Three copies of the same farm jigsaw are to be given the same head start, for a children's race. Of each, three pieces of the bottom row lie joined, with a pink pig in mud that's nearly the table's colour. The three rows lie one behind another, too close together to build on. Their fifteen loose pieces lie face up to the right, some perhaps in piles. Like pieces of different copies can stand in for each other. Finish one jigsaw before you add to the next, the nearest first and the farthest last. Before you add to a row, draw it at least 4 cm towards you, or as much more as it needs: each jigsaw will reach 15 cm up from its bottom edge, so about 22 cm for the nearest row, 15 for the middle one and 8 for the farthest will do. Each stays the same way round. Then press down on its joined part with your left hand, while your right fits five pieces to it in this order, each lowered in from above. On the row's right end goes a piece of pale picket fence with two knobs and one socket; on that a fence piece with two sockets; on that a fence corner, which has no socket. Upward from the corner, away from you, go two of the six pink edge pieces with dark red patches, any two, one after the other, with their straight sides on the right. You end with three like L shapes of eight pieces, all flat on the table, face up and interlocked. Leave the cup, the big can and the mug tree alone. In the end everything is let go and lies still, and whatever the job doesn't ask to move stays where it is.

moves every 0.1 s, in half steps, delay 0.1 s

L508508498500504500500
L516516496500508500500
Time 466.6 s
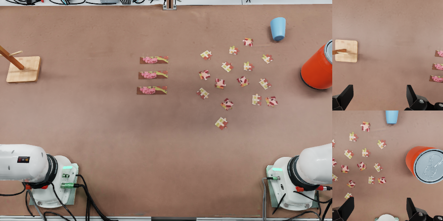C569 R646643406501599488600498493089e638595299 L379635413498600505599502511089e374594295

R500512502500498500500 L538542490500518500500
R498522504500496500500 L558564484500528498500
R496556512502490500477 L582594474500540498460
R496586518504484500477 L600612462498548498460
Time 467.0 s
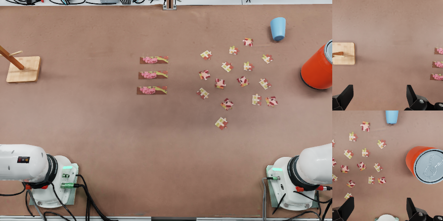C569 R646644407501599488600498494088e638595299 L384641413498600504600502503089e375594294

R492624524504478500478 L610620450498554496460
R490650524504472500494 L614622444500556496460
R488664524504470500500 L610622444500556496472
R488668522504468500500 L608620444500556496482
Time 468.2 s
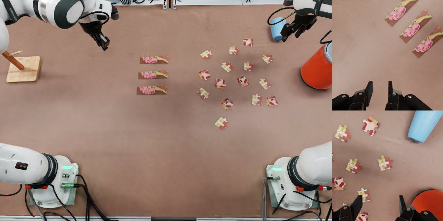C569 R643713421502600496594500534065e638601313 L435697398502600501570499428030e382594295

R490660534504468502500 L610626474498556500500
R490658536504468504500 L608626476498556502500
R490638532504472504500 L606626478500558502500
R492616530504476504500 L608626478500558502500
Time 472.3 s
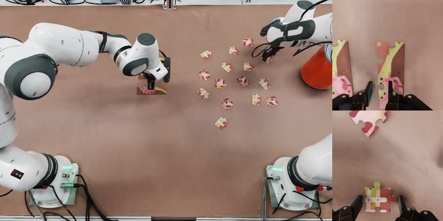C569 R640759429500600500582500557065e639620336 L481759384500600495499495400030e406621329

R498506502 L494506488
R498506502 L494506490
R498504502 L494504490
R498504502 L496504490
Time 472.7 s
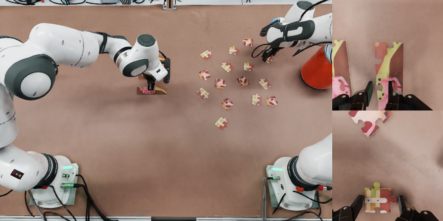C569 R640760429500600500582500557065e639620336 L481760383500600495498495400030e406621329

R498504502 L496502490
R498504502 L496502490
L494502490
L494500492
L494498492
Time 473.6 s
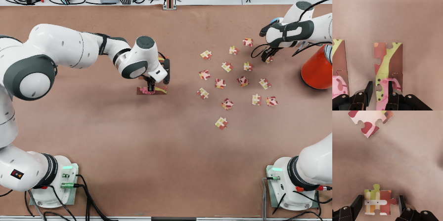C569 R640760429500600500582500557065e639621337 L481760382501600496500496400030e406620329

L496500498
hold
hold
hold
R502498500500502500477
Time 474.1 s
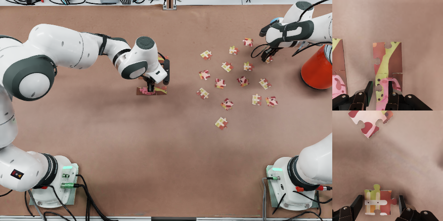C569 R640760429500600500582500557065e639621337 L480760382500600496500496400030e406620328

R502498500500500500477
R502498500500500500479
R502502496500500500489
R502502496500500500489
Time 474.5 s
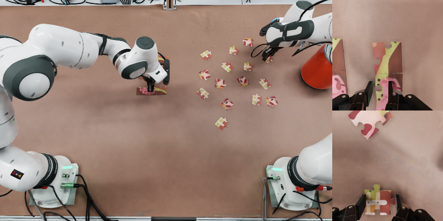C569 R640760430500600500582500557054e639621337 L480760382500600496500496400030e406620328

R502502496500500500489
hold
hold
hold
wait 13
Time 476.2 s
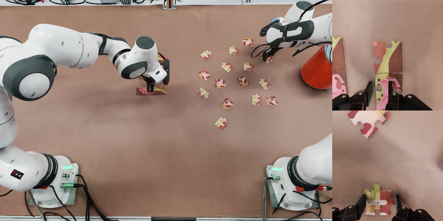C569 R640760430500600501582500557054e639621337 L480760382500600496500496400030e406620328

hold
R500498496 L502498500
R500494496 L502498498
R500488496 L502496496
R500482496 L502496492
R500476498 L502496486
R500468498 L502496480
R500464502 L504494472
R500458502 L504494466500502500500
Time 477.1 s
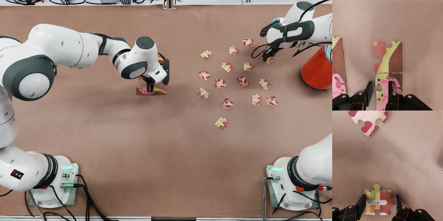C569 R640760429500600500583500556054e639620336 L480760382500600496500496400030e406620328

R498458502 L506494458
R498462502 L506494454
R498468502 L508494452
R498474502 L508492450
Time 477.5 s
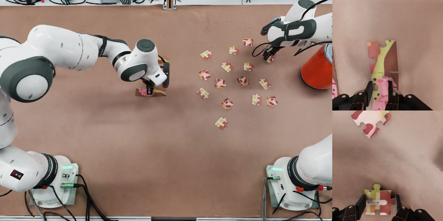C569 R640757429500600501583499556054e639619335 L479760377498600495499495400030e406618327

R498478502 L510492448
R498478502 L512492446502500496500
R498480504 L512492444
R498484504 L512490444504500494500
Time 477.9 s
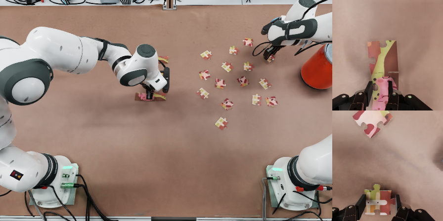C569 R640756429500600500583500556054e639618334 L479760371497600494498494400030e406616324

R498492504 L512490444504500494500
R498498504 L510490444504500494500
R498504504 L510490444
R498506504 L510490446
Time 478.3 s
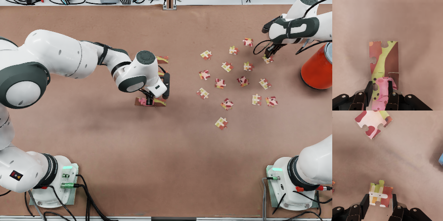C569 R640753429500600500583500557043e639617333 L479760363498600494497494400030e406614322

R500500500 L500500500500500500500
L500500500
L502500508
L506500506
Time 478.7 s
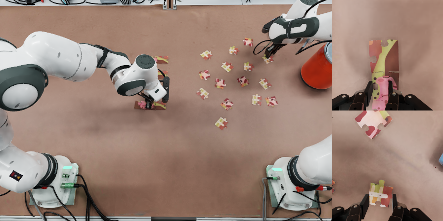C569 R640753429500600500583500557043e639617333 L478760360497600494497494400030e406613320

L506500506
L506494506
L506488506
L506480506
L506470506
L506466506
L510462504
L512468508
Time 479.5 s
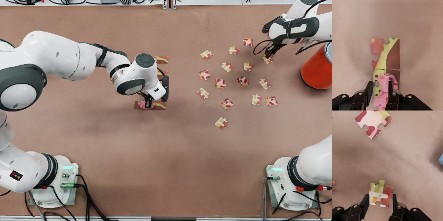C569 R640753429500600500582500557043e639617333 L478759361497600495497494400030e405612320

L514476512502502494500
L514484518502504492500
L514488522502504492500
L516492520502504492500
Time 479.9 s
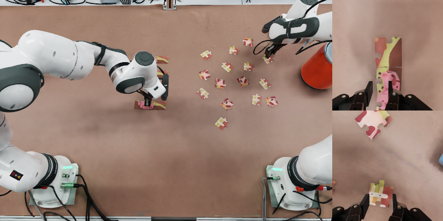C569 R640753429500600500583500556043e639617333 L477757362497600495497495400030e404611319

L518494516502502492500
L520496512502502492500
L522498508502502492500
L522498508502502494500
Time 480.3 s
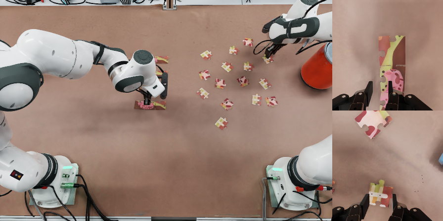C569 R640753429500600500583500556043e639617333 L477757363497600496497496400030e404611319

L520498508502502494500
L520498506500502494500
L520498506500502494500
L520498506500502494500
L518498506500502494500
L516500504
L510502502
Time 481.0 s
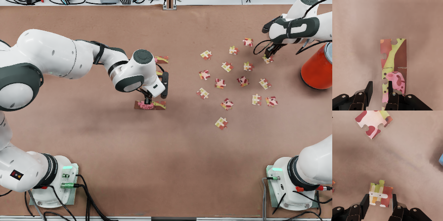C569 R640753429500600500582500557043e639617333 L478756364499600497496497400030e404612320

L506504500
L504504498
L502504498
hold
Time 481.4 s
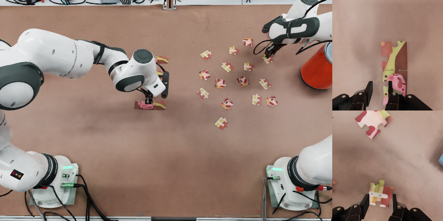C569 R640753429500600500582500557043e639617333 L479756365500600496495496400030e404612320

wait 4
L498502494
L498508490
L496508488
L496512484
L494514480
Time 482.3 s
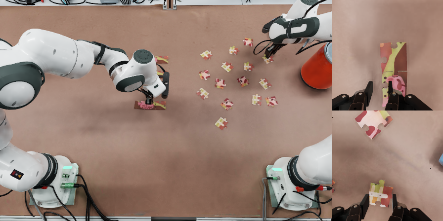C569 R640753429500600500582500557043e639617333 L480757364500600496495496400030e404612321

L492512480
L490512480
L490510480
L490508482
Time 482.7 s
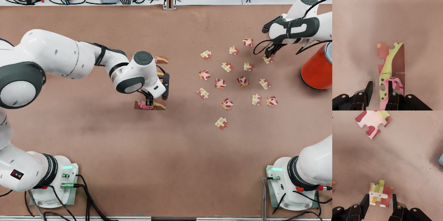C569 R640753429500600500582500557043e639617333 L480759363501600495495495400030e404613321

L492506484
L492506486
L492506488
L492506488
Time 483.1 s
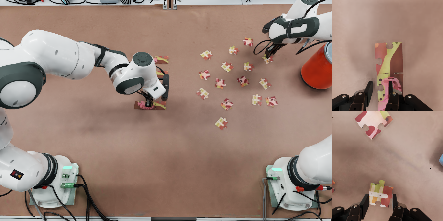C569 R640753429500600500582500557043e639617333 L480759362501600495495495400030e404613321

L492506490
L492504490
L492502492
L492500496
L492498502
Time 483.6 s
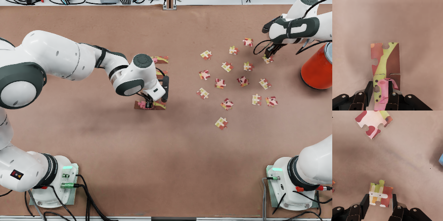C569 R640753429500600500582500557043e639617333 L480760360501600494495494400030e404613321

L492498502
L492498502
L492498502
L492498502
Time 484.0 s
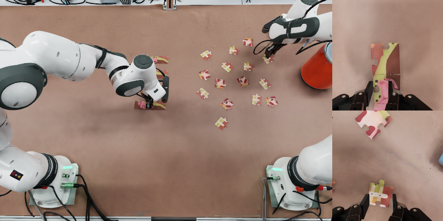C569 R640753429500600500582500557043e639617333 L480760360501600495496495400030e405613321

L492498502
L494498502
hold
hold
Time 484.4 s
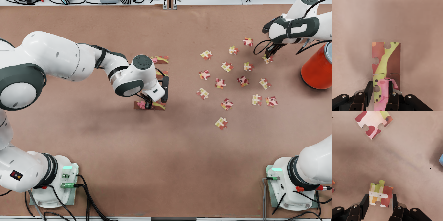C569 R640753429500600500582500557043e639617333 L479760361500600496496496400030e405613320

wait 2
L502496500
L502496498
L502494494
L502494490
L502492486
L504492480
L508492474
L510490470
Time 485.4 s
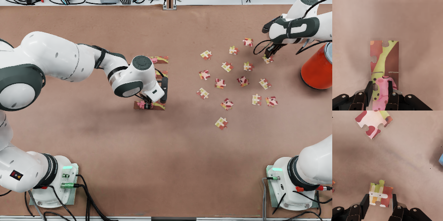C569 R640753429500600500582500557043e639617333 L478760359500600496495496400030e404612320

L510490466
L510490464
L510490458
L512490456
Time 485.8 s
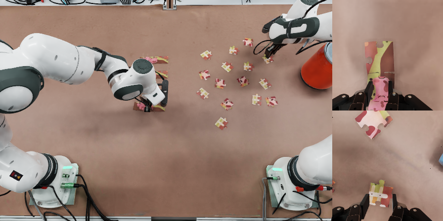C569 R640753429500600500582500557043e639617333 L478759355499600496495496400030e405611318

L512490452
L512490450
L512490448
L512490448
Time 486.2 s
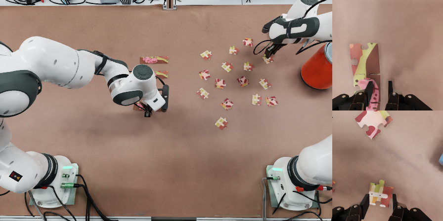C569 R640753429500600500582500557043e639617333 L479759349499600496495496400030e405609315

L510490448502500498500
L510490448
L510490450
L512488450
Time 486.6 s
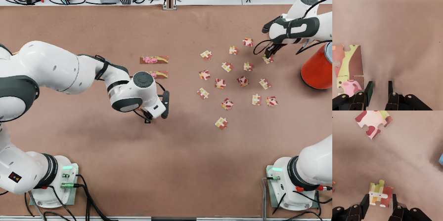C569 R640753429500600500582500557043e639617333 L479759341499600496495496400030e405608313

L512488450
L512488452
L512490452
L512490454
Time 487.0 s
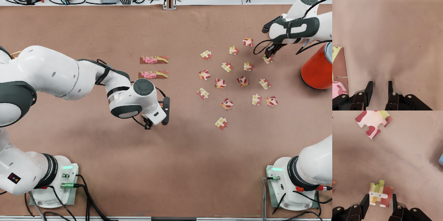C569 R640753429500600500582500557043e639617333 L479759334499600496495496400030e406606310

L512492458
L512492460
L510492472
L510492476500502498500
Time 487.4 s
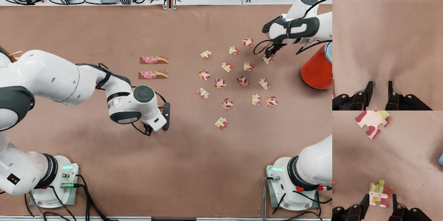C569 R640753429500600500582500557043e639617333 L480759328499600496495496400030e406606307

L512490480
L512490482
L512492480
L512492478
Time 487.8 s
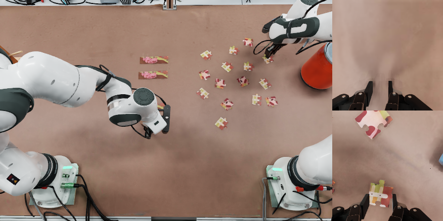C569 R640753429500600500582500557043e639617333 L480759325499600496494496400030e406605307

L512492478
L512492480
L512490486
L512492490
